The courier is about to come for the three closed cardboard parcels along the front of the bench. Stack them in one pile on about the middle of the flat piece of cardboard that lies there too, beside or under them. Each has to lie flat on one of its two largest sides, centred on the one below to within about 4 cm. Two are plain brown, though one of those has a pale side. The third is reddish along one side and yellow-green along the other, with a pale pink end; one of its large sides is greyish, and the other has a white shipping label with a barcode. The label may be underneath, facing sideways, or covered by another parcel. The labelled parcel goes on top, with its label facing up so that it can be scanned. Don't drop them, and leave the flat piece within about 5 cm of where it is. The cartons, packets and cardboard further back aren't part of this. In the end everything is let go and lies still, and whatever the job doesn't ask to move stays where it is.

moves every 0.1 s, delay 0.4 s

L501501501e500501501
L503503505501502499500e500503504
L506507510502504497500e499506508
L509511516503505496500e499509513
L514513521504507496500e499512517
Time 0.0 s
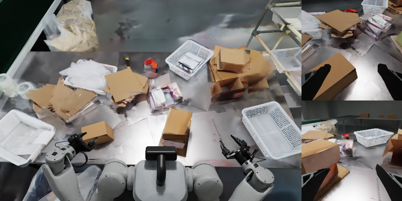C555 R606747354464525590593501537082e573759247 L407746360534556575591499459083e419751253

L519515526505509495500e498514522
L524517531505511495500e498515526
L530519534505513495500e498515530
L537519537506514495500e498515533
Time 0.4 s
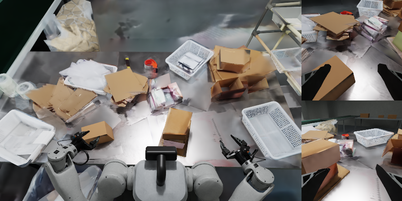C555 R606747354464525590593501537082e573759247 L411751366543552574588496452083e419754257

L544519538506516495500e499514535
L550519538506517497500e499512538
L555518538507518498500e499511540
L560517535507519499500e499508542
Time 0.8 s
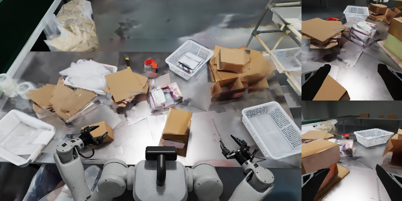C555 R606747354464525590593501537082e573759247 L424759378559543569577494437083e419759268

L563518531506520501500e499505543
L565518526506521503500e499503544
L564518521506521504500e500500543
L561518516506520505500e500497541
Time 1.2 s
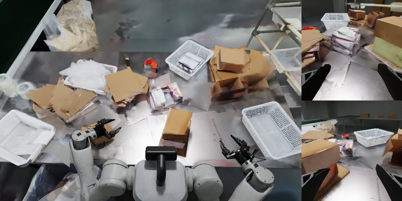C555 R606747354464525590593501537082e573759247 L447768392576535554558499419083e419764283

L556520512506520506500e500495540
L551521507506519508500e500493538
L544522503506518509500e500491535
L536522500506517509500e500490532
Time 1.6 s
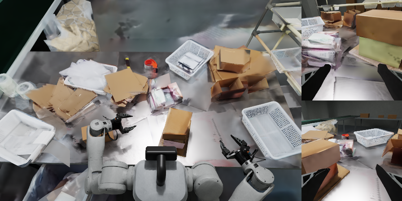C555 R606747354464525590593501537082e573759247 L473776399588535532531509405083e419764300

L527523499505516509500e500489529
L520522498505514509500e499488526
L514520498504512509500e499489522
L509518498504510508500e500490518
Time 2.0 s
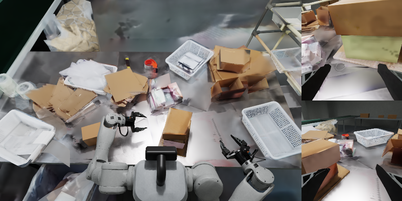C555 R606747354464525590593501537082e573759247 L492786399589543512503519402083e420761313

L505514499503508506500e500492514
L502511499502505505500e499494510
L500506500501503503500e499496506
L499502501e500498503
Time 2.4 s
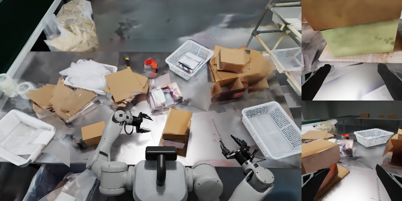C555 R606747354464525590593501537082e573759247 L499795397585553499483525405083e420757322

hold
hold
hold
hold
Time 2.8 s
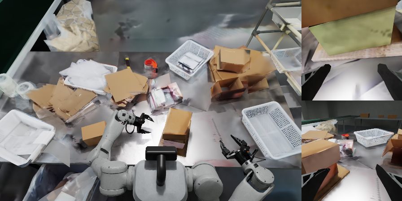C555 R606747354464525590593501537082e573759247 L500798397582557495477526406083e420755325

R500501502500499499500e501500501
R499503506502498497500e505500503
R497505513504495494500e510500506
R496508519504493492500e516500509
R494510525505491490500e521500513
R492513528507488487500e523499515
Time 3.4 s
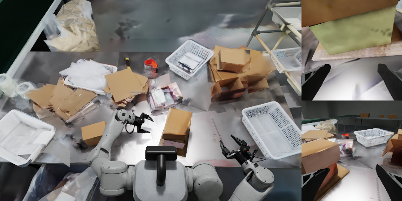C555 R606748355464525590592498538082e575759248 L500798397582557495477526406083e420755326

R488516530508487486500e525497517
R485519530508486485500e526496518
R482521528508484484500e527494520
R480523526508483484500e528492521
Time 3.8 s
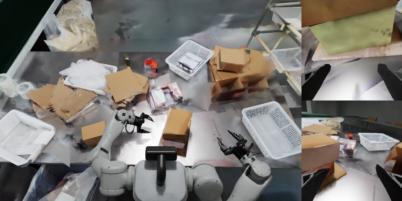C555 R604752365456525586585480549082e582758252 L500798397582557495477526406083e420755326

R479525522508482484500e527491521
R479527517507482485500e525489520
R481527512507483486500e523488519
R483527506506483486500e520488518
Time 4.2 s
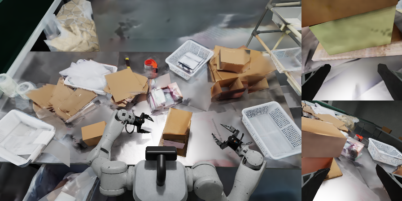C555 R597760376443527578564454562082e593756259 L500798397582557495477526406083e420755326

R486526502505484487500e518488516
R490522499504486490500e516489514
R493519497503488492500e512490512
R496515497502491494500e509493509
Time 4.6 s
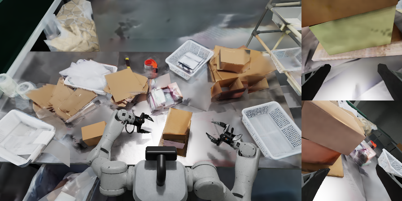C555 R589771382432534564533436569082e603752266 L500798397582557495477526406083e420755326

R498509498501495497500e505496505
R500503500e502498502
hold
hold
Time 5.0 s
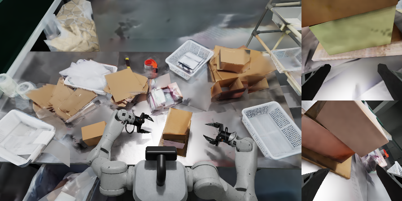C555 R586778381426540553512429570082e608748271 L500798397582557495477526406083e420755326

hold
hold
R495504500500500500460 L504501499
R491508501500500500460 L508501498
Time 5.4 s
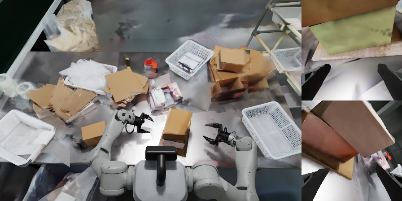C555 R586779381425541552510429570082e609747272 L500798397582557495477526406083e421755326

R489508500500500500460 L509501498
R489507501500500500460 L509502497e496496501
R488508501500500500469 L509502497e495495501
R487509501500500500486 L507501497
R487509501 L508500498
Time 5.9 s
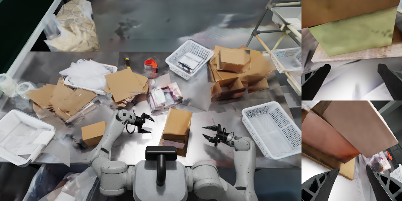C555 R584782381426541553510429570037e608749272 L502798397582557495477526406083e421755326

R490506501 L507500498
R490506501 L508501498
R489508501 L509502498
R487509501 L510502497
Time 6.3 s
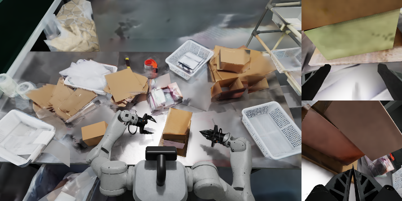C555 R579786382426542553509429570004e605751272 L505799396582557495477526406083e420755326

R488508501 L510502496e499498501
R488508501 L510502496e498498501
R490507501 L506501498
R489507501 L507499499
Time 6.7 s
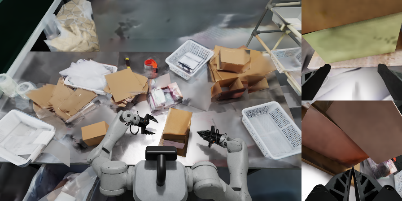C555 R575789382426542553509429570004e603754272 L509799395582557495477526406083e421755327

R488507501 L509500499
R487508501 L510500498
R488508501 L510501498
R488508501 L510501498
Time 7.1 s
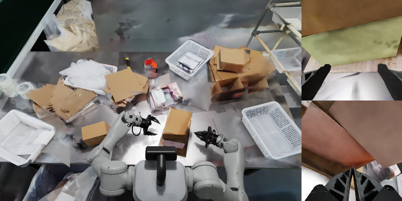C555 R571793383426542553509429570004e600756272 L512800394582557495477525406083e422755327

R490507501 L508501498
R489506502 L508501498
R488507502 L509502497
R487507501 L510503497
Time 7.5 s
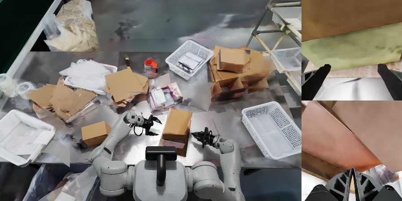C555 R567796383426542552509429570004e598758272 L516800393582557495477526406083e423756327

R490504501 L507503497
R489503501 L507503498
R487503502 L508503498
R485503502 L510503497
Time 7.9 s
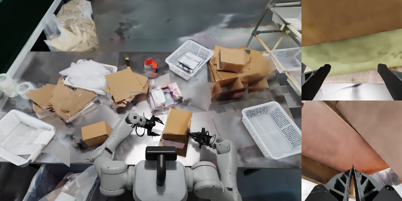C555 R562800384426542552509429570004e595760272 L519800392582557495477526406083e424757328

R490501502 L506502498
R490498500 L508499496
R487496499 L511497495
R484495498 L514496492
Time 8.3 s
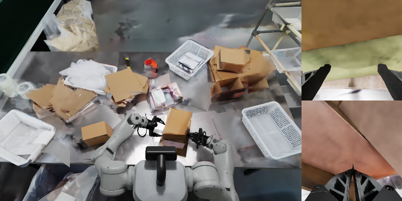C555 R558801384426542552509429570004e593762272 L522801391582557495477526406083e426757328

R484495497e500499496 L515495491
R486482497e505496496 L514483491500502497500
R486470496501497502500 L513470490500502496500
R486465497502497502500 L513463491500503496500
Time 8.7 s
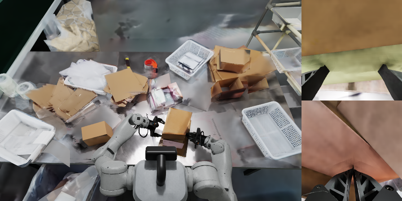C555 R556801385427543553510430570004e592762272 L523801391581559497478526406083e426758328

R487468497502497502500 L514465492500503496500
R488479497501497502500 L514476492501503496500
R487489497501497502500 L514485491501503496500
R487494497501498502500 L513490491500503496500
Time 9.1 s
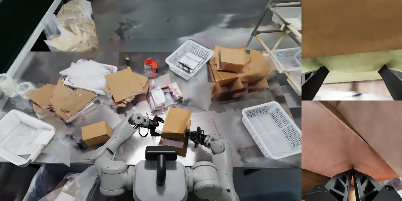C555 R556794385428544554510430571004e594761271 L523795391580559498479525405083e425757328

R487494497501498503500 L513490491500503496500
R487494497502497503500 L513490491500503496500
R487494497502497503500 L513490491500503496500
R487494497501498503500 L514490491500503496500
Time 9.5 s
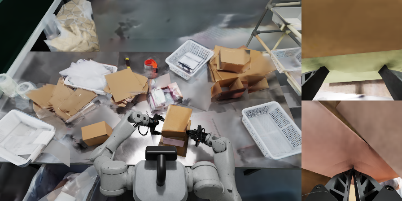C555 R556791385429545554509430571004e595760270 L523791391581559498479525406083e424756328

R487494497501498503500 L514490491500503496500
R482494496501497503500 L508491491500503496500
R477494496501497503500 L502492490500503496500
R476495496501497502500 L499493490500502497500
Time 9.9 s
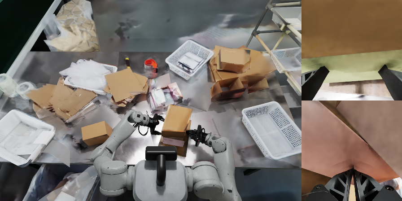C555 R556791385428545554509430571004e595760270 L523791391581559498479525406083e424756328

R475495496501497502500 L499493490499502497500
R475494496502496503500 L498493490499501496500
R474494496502496503500 L497493490500501496500
R474494496501496502500 L496494490500501497500
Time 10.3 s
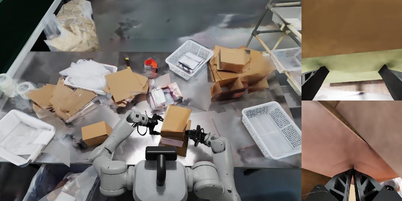C555 R553791384428545553509430571004e594760270 L520791391581559498479526406083e422756327

R476494496501496503500 L497494491
R476494496501495503500 L497494491500500497500
R475495497501495502500 L496494490500499497500
R474495497501495502500 L496494489500498497500
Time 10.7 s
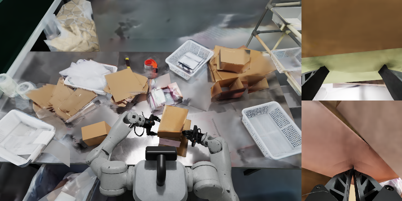C555 R548791384427545552508430571004e593761271 L515791390581559499480525405083e419755324

R474494496501494503500 L496494489500498497500
R474494496501494503500 L496493490500499497500
R474495496501494503500 L495494490499499498500
R474496496500494502500 L496494490499499497500
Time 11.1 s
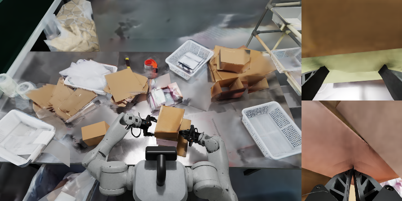C555 R542791384425544550506430571004e592762272 L509791389581559502484526405083e415754321

R480496496500496502500 L501494491500500497500
R480496496500496503500 L501493491500499497500
R477496496501494503500 L499492490500498497500
R474496497500493502500 L496493489500498497500
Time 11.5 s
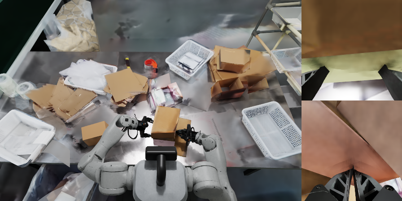C555 R536790384423544546502430571004e591764275 L503791388581559505488525404083e410753316

R474496496500493502500 L496493489500498497500
R474496496500493503500 L496493490500498497500
R475497496500493503500 L497494489500498498500
R475496496500493503500 L497494490500497498500
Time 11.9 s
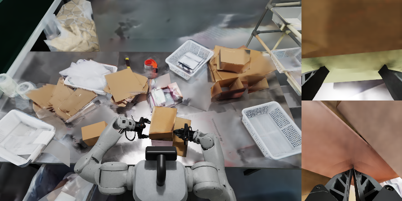C555 R532790385421544542499430571004e591764278 L499791387580559509493525404083e407751312

R480495495501495503500 L502493491500499497500
R479495495501495503500 L501494491500499497500
R476496495500494503500 L498494491500498497500
R473497495500492503500 L496494490500497497500
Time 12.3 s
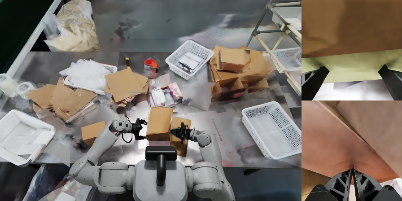C555 R526791386418544537495430571004e590765283 L493791385579560515499525403083e403749307

R473497495500492503500 L496494490501497497500
R473496495500493503500 L496493490501497498500
R473496495500493503500 L496493490500497498500
R475497494500493503500 L498494491500498497500
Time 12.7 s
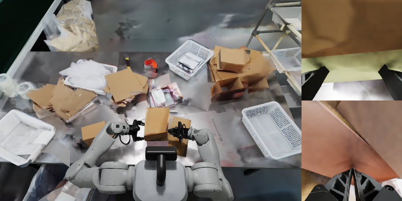C555 R522791386416543533491430571004e589766286 L489791384578560519504525403083e400746302

R475498494500493503500 L498495491500498497500
R475498494500493503500 L497495491500498497500
R474498494500493503500 L497495491501498498500
R474499494500493503500 L497496492501498498500
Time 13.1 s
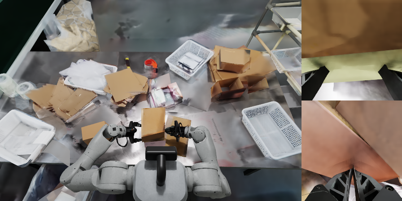C555 R516791387414543527487430570004e587767292 L483791383576560524510526404083e396742297

R474499493500493502500 L497496492500498497500
R474499493500493502500 L497496491500498497500
R475499493500494503500 L499495492501498498500
R475500493500494503500 L499496493501499498500
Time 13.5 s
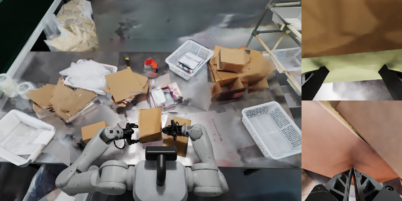C555 R510792388412542522483430569004e585768296 L478792382574560529516526405083e394738293

R475500492500494503500 L498496493501499497500
R474499492500495503500 L497497493501499497500
R473500492500495502500 L496498493500499497500
R473499492500494503500 L496497494500499497500
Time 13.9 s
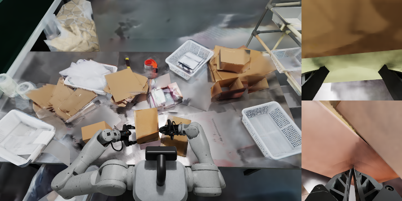C555 R505793388411542517480430568004e582769300 L473793380572561532520526406083e391734289

R473499492500494503500 L497497494501499498500
R474499491500495503500 L497497494501499498500
R480497491500496503500 L502496495
R481498492500496503500 L504496496
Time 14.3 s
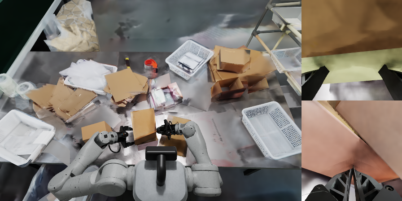C555 R499795388410542513477430567004e579769303 L467795379572560535524526406083e390731287

R479499492500496503500 L502497497501500497500
R479499492500497503500 L501498497
R480498491500497503500 L502497497
R480498491500497503500 L503496497
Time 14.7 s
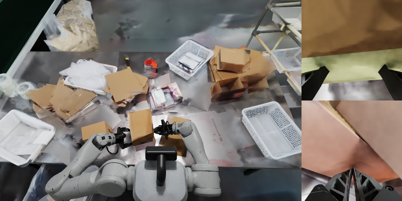C555 R495797388410542511475430567004e577770305 L464796378570561537526526407083e389729285

R482497492500497503500 L505495498
R484498492500497503500 L507496498
R484499492500497503500 L507497498501501498500
R485499491500497502500 L507498498
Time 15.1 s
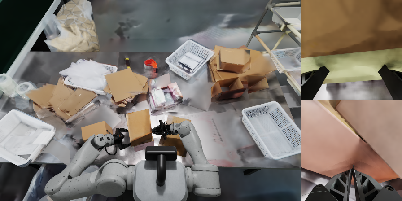C555 R492799388410542510475430567004e575770306 L461798378570561537527526407083e389729284

R485499491500497502500 L508498498501501497500
R485498492500497503500 L508498498501502497500
R485498492500497503500 L508497499502502497500
R485497492500498503500 L508495499502502497500
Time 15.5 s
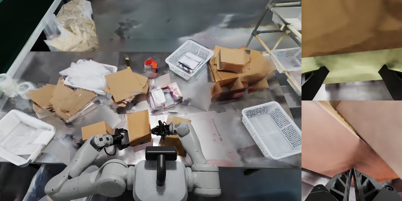C555 R491800388410542510475430567004e574771306 L459799378570561537527525407083e389729284

R486497492500498503500 L509495499501501498500
R487497492500498503500 L510496499
R487498492500497503500 L510496499501502497500
R487498492500497503500 L510495499501502497500
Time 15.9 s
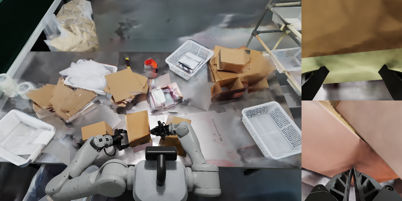C555 R490802388410542510474430567004e573771306 L459801378570561538528526407083e390730284

R486497492500498503500 L510495499502502497500
R487497492500498503500 L510495499502501497500
R487497492500497503500 L510496499501501497500
R487497492500497502500 L510496499501502497500
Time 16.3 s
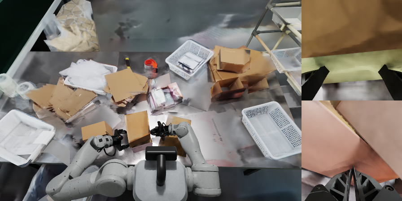C555 R490803388410542509475430567004e573771306 L458802378570561537528525407083e390730284

R486497492500498502500 L510496499502502498500
R486497492500498503500 L510496499502501498500
R486497492500498503500 L510495499501501497500
R487497492500497503500e500499502 L511494498501502497500
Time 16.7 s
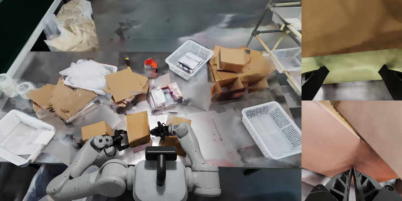C555 R490804388410542509474430567004e572771306 L458803378570561537528525407083e390731284

R487495491500497503500e501499502 L511493499501502497500
R488495491500497503500 L511493499501502497500
R488495491500497503500 L511493499501502497500
R488495491500497502500 L511492498502502497500
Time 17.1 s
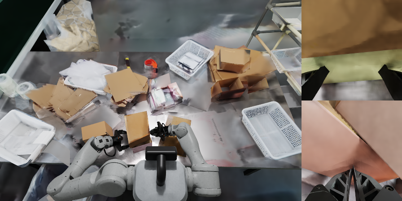C555 R489805388410542510475430567004e572771306 L458804378569561538528526407083e391732284

R488495492500498502500 L511492498502501497500
R488494492500498502500 L511492498501502497500
R488495491500497503500 L512492499501502497500
R488495491500497503500 L512492499501502497500
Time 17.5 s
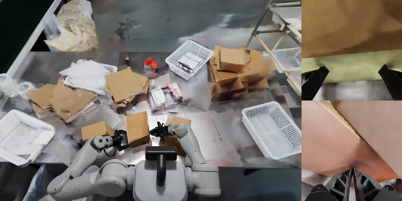C555 R489805388410542510475430566004e573771307 L458805378570561538528526407083e391732284

R488494492500497503500 L512493499501502497500
R488494492500498503500 L511493499501502497500
R488495491500498502500 L511492498501501497500
R488495491500497502500 L512492498501501497500
